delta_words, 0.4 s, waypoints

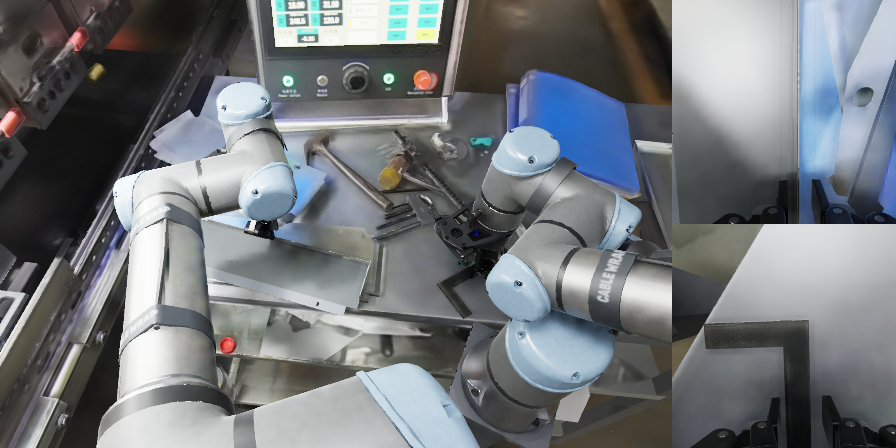R 254 732 419, 0 100 0, -48 0 88, 33. L -126 717 491, 0 100 0, 30 0 95, 20. Camera 764, 0 82 58, 100 0 0

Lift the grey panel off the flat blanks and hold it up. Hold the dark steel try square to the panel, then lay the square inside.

R right 1 down 16 near 1 tipaway 0 close 1 L right 2 down 18 near 1 tipaway 0 close 1
